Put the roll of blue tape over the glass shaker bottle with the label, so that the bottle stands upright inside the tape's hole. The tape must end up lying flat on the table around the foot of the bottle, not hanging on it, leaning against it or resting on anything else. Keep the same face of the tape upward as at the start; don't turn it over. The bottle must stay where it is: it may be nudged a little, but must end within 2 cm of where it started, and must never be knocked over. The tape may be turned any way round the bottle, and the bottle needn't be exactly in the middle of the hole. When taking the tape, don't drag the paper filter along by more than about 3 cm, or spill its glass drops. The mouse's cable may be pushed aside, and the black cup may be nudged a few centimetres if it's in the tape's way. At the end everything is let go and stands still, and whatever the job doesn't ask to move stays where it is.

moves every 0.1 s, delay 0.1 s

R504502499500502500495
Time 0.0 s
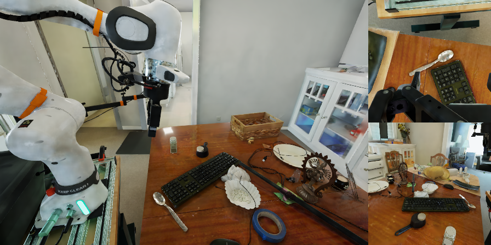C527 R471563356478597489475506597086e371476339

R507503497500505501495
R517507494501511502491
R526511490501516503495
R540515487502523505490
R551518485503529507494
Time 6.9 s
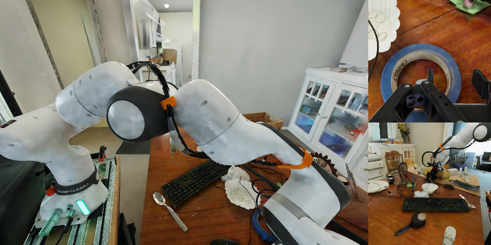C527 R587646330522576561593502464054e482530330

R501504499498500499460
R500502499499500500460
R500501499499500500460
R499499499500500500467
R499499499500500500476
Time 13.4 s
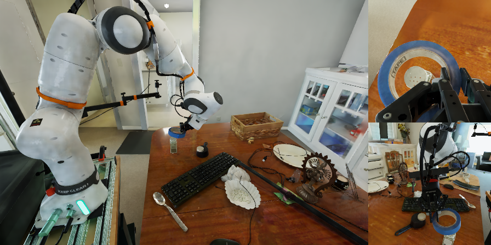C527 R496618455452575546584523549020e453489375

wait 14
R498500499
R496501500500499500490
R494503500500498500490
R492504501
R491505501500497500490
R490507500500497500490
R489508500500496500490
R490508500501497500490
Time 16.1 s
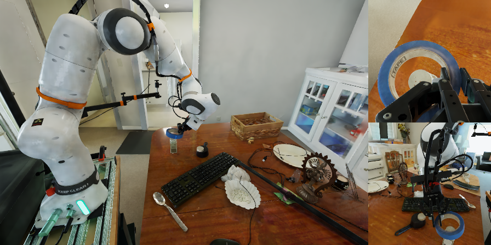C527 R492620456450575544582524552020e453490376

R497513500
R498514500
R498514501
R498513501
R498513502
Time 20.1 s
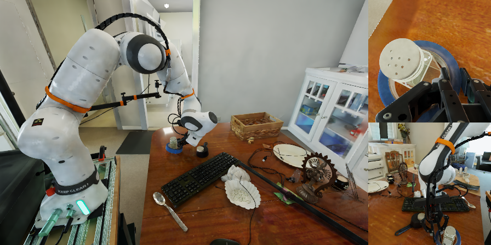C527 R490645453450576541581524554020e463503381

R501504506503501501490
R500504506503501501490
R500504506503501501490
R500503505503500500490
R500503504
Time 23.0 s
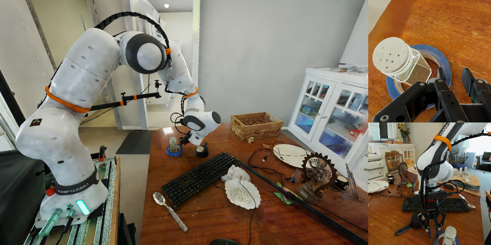C527 R495640453451574546582520553028e463501379

R520443469497499502500
R518445470496499502540
R516449472496499502540
R510462478496499502540
R506473483496500502540
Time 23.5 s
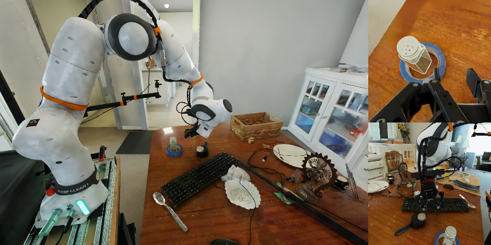C527 R504621445451574547582519555043e458493372

R501485489496500502539
R498493491495500502530
R497497492495499503522
R496498493495499503514
R497498493496499502505
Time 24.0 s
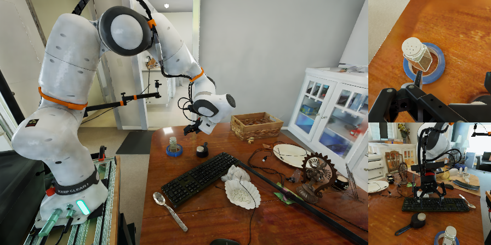C527 R506616443451574547582519554084e456490371

R498498494496499502500
R499498495497500502500
R500498497
R501498500
hold
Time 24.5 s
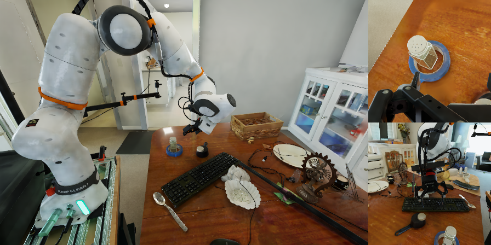C527 R505616441450574544581523554086e456490370

R501500502
hold
hold
hold
hold
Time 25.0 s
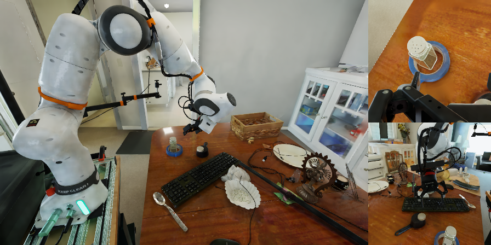C527 R505616442450574544581523554086e456490371

hold
hold
hold
hold
hold
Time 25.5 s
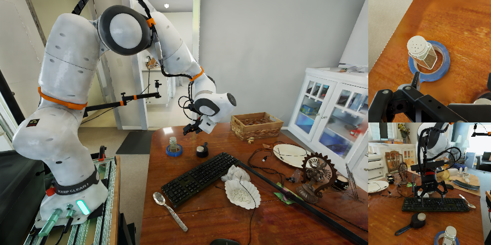C527 R505616441450574544581523554086e456490371

hold
hold
hold
hold
hold
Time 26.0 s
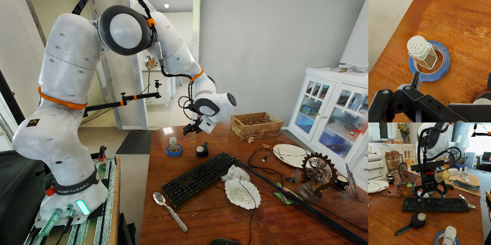C527 R505616441450574544581523554086e456490371

done
